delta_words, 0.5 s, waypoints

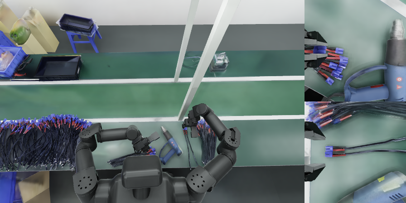R 291 1177 399, -1 100 0, -100 -1 -4, 50. L -37 1177 240, 14 98 10, 54 1 -84, 17. Camera 1274, 1 88 47, 100 -1 0

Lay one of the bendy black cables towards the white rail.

R right 1 up 7 near 1 tipaway 0 open 1 L right 0 tipaway 0 close 9
